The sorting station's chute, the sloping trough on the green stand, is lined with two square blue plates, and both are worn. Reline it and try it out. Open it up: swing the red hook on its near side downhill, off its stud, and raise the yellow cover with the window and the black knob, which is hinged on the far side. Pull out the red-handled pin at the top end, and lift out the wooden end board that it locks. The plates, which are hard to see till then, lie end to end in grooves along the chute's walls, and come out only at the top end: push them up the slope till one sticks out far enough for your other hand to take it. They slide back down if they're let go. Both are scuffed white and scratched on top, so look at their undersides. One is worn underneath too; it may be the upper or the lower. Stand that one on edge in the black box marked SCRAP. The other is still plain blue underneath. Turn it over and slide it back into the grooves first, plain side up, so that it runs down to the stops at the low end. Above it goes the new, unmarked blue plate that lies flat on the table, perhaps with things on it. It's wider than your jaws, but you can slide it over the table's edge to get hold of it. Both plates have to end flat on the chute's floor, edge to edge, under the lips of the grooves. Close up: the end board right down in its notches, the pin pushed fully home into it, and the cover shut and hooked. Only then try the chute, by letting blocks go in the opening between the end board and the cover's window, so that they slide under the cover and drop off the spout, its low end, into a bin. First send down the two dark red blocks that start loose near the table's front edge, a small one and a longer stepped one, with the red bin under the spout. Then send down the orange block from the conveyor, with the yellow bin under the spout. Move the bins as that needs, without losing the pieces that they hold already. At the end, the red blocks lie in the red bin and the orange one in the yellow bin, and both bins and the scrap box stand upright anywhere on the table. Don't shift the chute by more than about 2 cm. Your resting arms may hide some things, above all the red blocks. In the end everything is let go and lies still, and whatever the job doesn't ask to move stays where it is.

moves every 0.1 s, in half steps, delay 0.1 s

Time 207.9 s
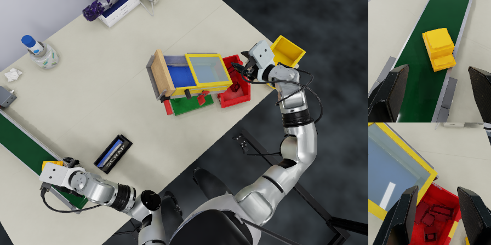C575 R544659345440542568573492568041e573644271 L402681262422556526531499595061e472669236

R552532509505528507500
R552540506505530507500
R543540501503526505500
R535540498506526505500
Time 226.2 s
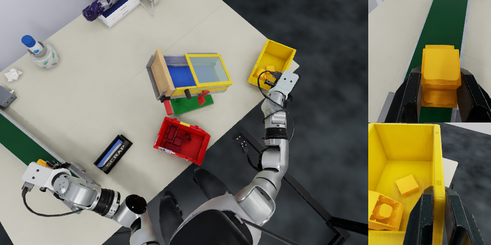C575 R589691347537533587592496462010e568667265 L392678263425551541547497588029e462668230

R459492500505456507491 L534470487505546509490
R462490500505456504491 L541474484505548509490
R462490500505456504491 L547474487508550509490
R460492498505456504491 L552478480506548508490
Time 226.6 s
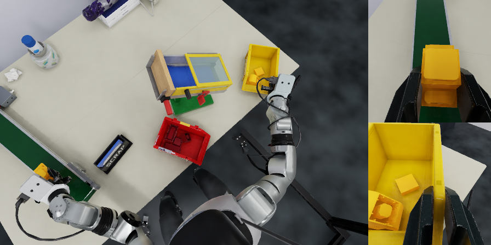C575 R582691346512534593599498488010e572667261 L398672259435545562569499572029e458673218

R460492498505456504491 L555478477506546508490
R461494497505456504491 L558480473506546508490
R464494497503458503491 L559484468506546508490
R464496497504462501491 L563484467506544508490
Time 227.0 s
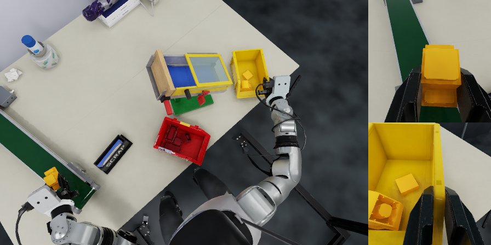C575 R573692346484534593599501517010e573665260 L409670256455541580587502549029e457676205

R463496495504466501491 L564484462505542509490
R462498492504480501491 L572490463504542508490
R464498491503492503491 L572494463502542507490
R474498494 L546494473502526507490
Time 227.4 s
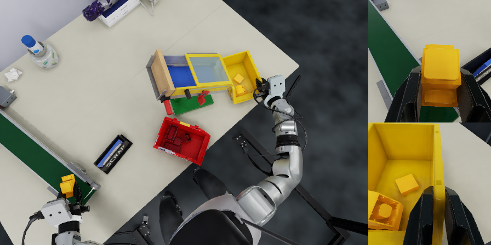C575 R566692345469533589594500533010e574665260 L422669251478538590597505522029e459678195

R479498494 L544500474501524506490
R482500490 L554510472499528504490
R485500490 L547512474497524503490
R485500490 L550516479497524503490
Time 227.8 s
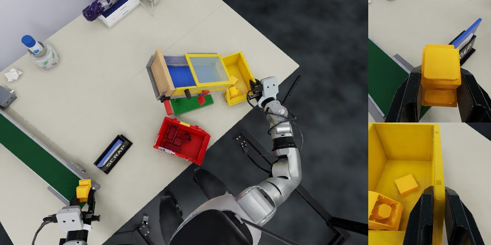C575 R561692343468532589594499534010e574666259 L433670248495538592600507503029e462679189

R483500489 L556522481496526502490
R485500490 L552524480494524501490e525498453
R492500494 L551530488494524501490e522494454
L558538493493526499490
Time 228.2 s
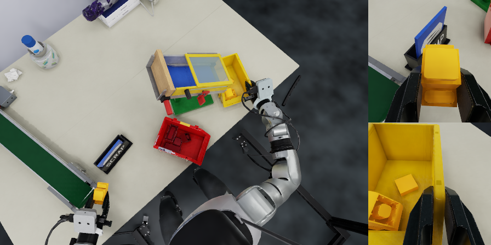C575 R557692342468532589594499534010e574667258 L443675246510542590599507485029e466680184

R507500498 L553536495493524499490
R508500499 L550542499490522500490
R508500499 L550552502488524498490
R508500499 L549556504487522500490e511494478
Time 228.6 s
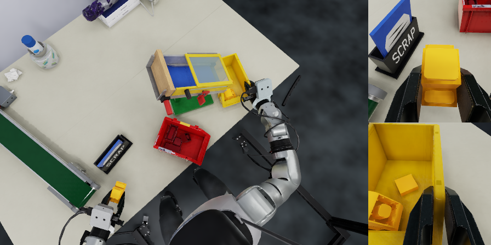C575 R557692342468532589594500533010e574667258 L455682248528545585594505467029e469680180

R507500498 L542564506486520499490e503492484
R506500499 L541566510484520497490
L541568516484522495490
L519548508488512498490
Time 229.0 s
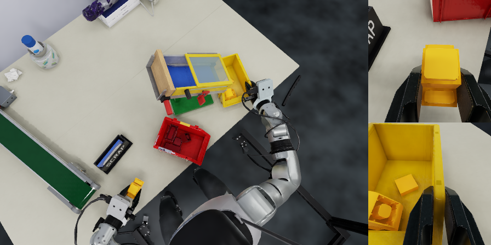C575 R558692342469532590595501533010e574667257 L465692250542551575587499451029e470680179

L504542501492504501490
L498540499493500502490
L494552498496496502490
L488562496496494502490
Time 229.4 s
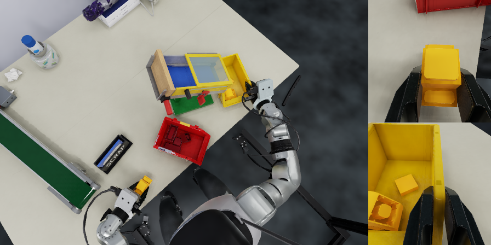C575 R558692342469532590595501532010e574667257 L468699252547553570584497446029e470680181

L485544493499494502490
L484524492497494503490
L486508491499494502527
L486506491497492500527
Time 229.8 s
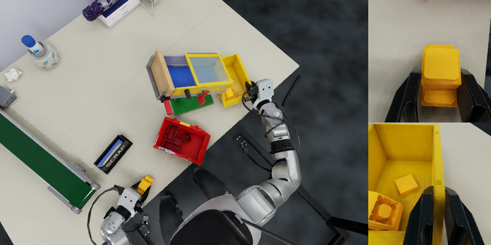C575 R558692342469532590595501532010e574667257 L468704252547553570584497446033e471681181

L486506491499492502522
L486506491497492500505
L487504494499494502500
L490502497
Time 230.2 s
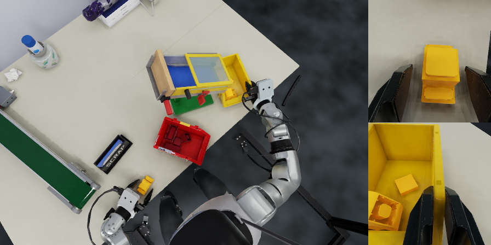C575 R558692342469532590595501532010e574667257 L467705251545554571585497448054e472681180

L494502498
hold
hold
L491478482
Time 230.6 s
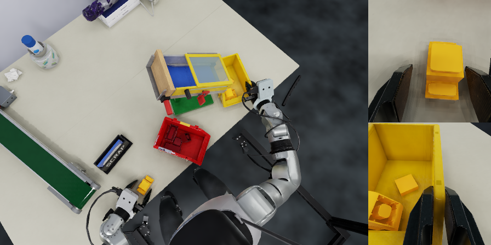C575 R558692342469532590595501532010e574667257 L466705251545554571586497449054e471680179

L479454465
L476438457
L480438468
L482444478503498497500
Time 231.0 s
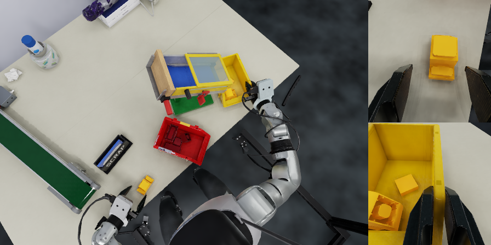C575 R558692342469532590595501532010e574667257 L462697245543555571586498449054e469678176

L476438491503492500500e472474487
L467430502504486501500e464472494
L471438507506486499500
L469438513505484497521
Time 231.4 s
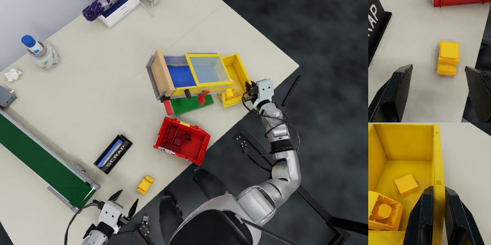C575 R558692342469532590595501532010e574667257 L457687244538555575589500455054e464674175

L460436514504484498521
L460442514503484500512
L456450519503484497500
L449452525502484494500
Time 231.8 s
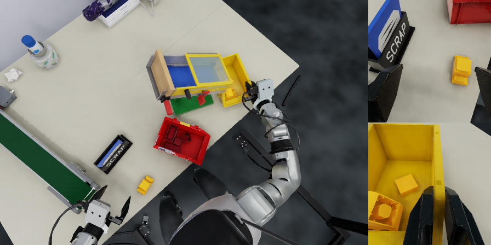C575 R558692342469532590595501532010e574667257 L450677247531553579593502463075e458671179

L461468520501488496500
L460478524498488493500
L455480533497486495500
L449476541497486495500
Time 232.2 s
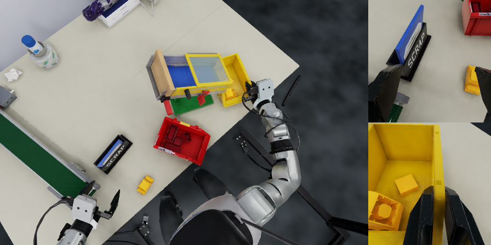C575 R558692342469532590595501532010e574667257 L442670253525551582595502470075e452668185

L455486536494486495500
L460492530494488495500
L465494523494490498500
L469496519496490499500
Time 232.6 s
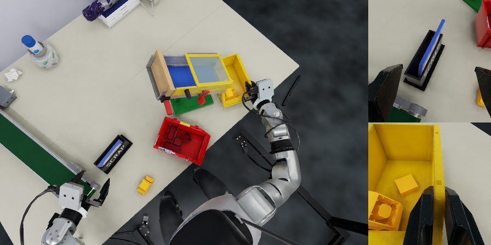C575 R558692342469532590595501532010e574667257 L436668259523553582597498475075e448664191

L475494515497492500500
L479494514499492502500
L480492512499494502500
L480490512500494500500
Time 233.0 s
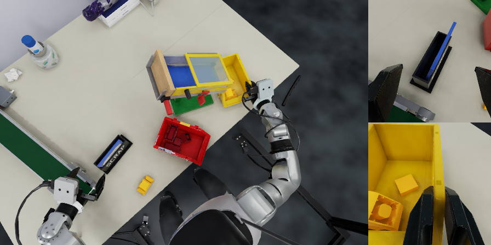C575 R558692342469532590595501532010e574667257 L433668261520554582597497478075e446662194

L481490513
L483490512500494500500
L487492507
L491492505
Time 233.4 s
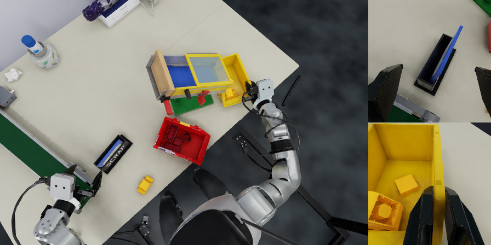C575 R558692342469532590595501532010e574667257 L432668263519555582598496480075e445661196

L493494502
L493492502
L494492501
L494492501
L496492502
L496494502
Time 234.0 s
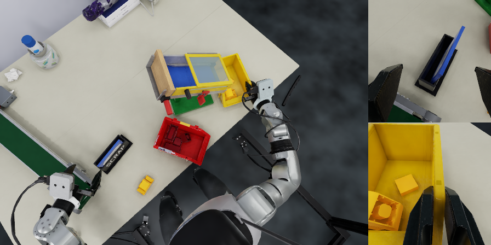C575 R558692342469532590595501532010e574667257 L431667263518555582598496480075e445661196

L497496500
hold
hold
hold
R500500500500500500529
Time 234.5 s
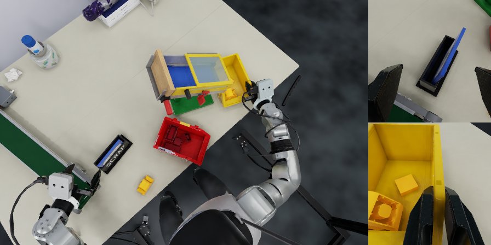C575 R558692342469532590595501532010e574667257 L431667263518554582598496481075e445661196

R500500500500500500529
R500500500500500500522
R500500500500500500505
hold
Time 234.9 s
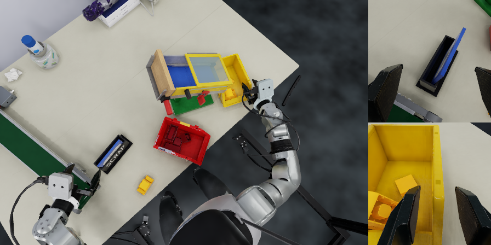C575 R558692342469532590595501532037e574667257 L431667263518554582598496481075e445661196

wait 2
R504466483
R509432466
R500430462503494500500
R490442471504490501500
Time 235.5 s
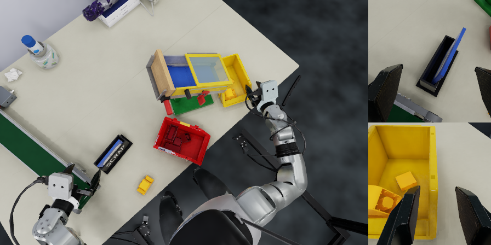C575 R560686337470534589595500532037e578664253 L431667263518554582598497481075e445661196

R479462457507480498500
R470472439509470495500
R469474449511474496500
R465474451513472497500
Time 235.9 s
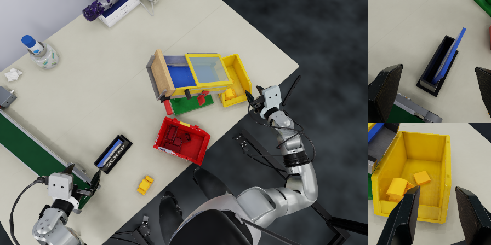C575 R557682328459532585589497545037e581662246 L431667263518554582598497481075e445661196

R459474446514468496500
R465480451511472496500
R460478452513470497500
R455478445513466497500
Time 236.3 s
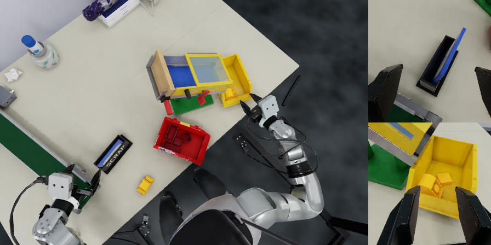C575 R550679320445528579580493559037e583660240 L431667263518554582598497481075e445661196

R464482453510472498500
R458480453510470498524
R454482449510468498524
R461486456507474498514
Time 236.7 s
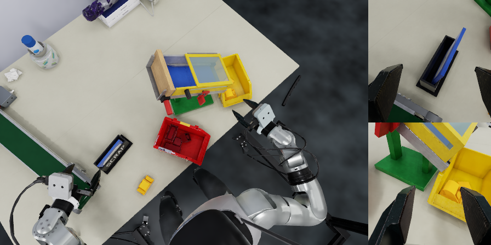C575 R542676311430525567567489573059e584659236 L431667263518554582598497481075e445661196

R457488455508472499500
R449490448506466499500
R457492457506472499500
R454494455504470498500
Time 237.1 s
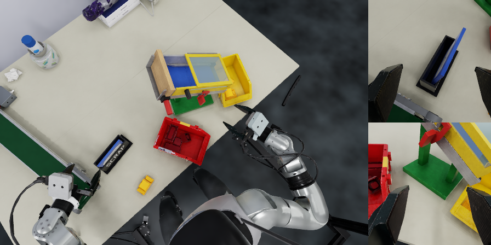C575 R534674304420522555553486583061e584659234 L431667263518554582598497481075e445661196

R447494451505466497500
R456496459504472498500
R453498456503470497500
R444496452503466497500
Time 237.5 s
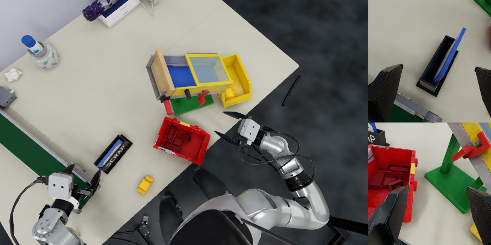C575 R526673297411522541538483591061e584658236 L431667263518554582598497481075e445661196

R453498459503470497500
R452500458503470497500
R445502453502466494500
R453502459502472494500
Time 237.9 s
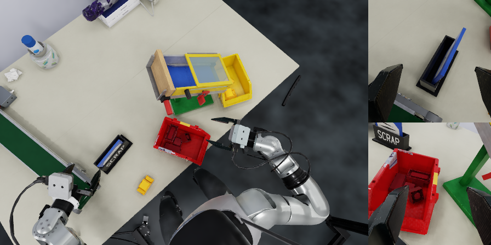C575 R516672290406523523518479596061e584658240 L431667263518554582598497481075e445661196

R453506459501472493500
R446508456501468493500
R455508463501474493500
R456512462499474492500
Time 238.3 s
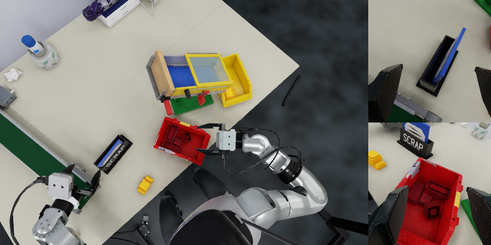C575 R507672283404527506499476597061e583658247 L431667263518554582598497481075e445661196

R447514457499468489500
R458512466500474490500
R459518464497474487500
R453522459498470483500
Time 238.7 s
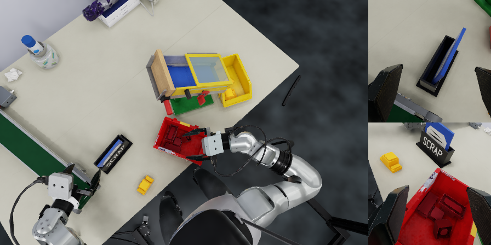C575 R499673278406533490482475595061e579656258 L431667263518554582598497481075e445661196

R440524454499464479500e452476587
R444534452497464475500e443482583
R450542454496466471500
R453548456495468468500
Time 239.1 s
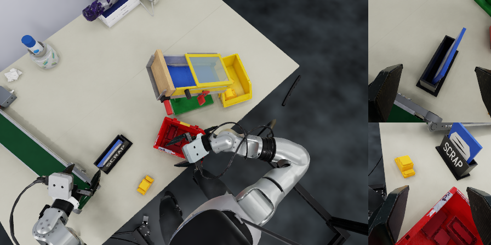C575 R487674271415543471457473586061e569654271 L431667263518554582598497481075e445661196

R459556459498470465500
R463562460500470462500
R467560468504472460500
R469556472506472461500
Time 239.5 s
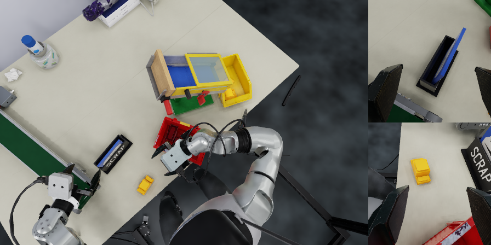C575 R478681263432558455435482574061e554656280 L431667263518554582598497481075e445661196

R483542486504484473500
R486538491506486477500
R485532490508486478500
R479526488508484481500
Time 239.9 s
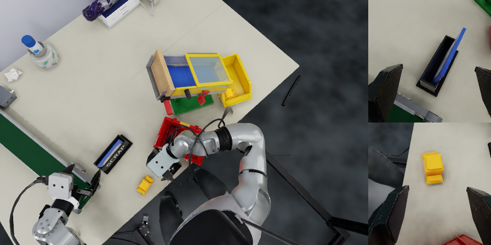C575 R475687259448569449425491566061e543656283 L431667263518554582598497481075e445661196

R488522496504490485500
R490518497504492488500
R487514497506492489500
R487510494506490489500
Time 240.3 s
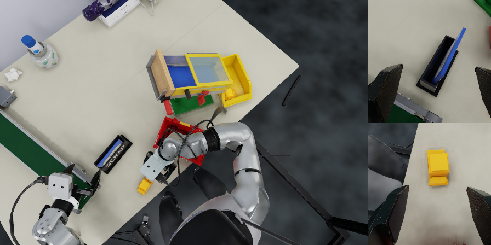C575 R473691258458574448420497560061e536656284 L431667263518554582598497481075e445661196

R490512497506492489500
R490512497505492491500
R487510497505492491500
R487506497505492494500
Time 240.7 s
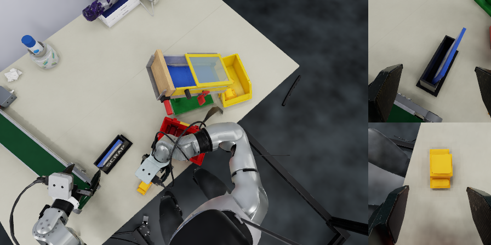C575 R472694257466578447418502557061e531655284 L431667263518554582598497481075e445661196

R490502500
R494498501
R494494501
R493494499
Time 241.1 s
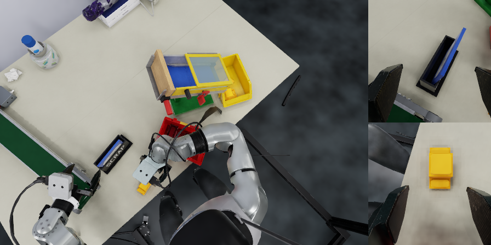C575 R472695257468579448417503555061e529655283 L431667263518554582598497481075e445661196

R493494499
R494494501
R497496500
hold
hold
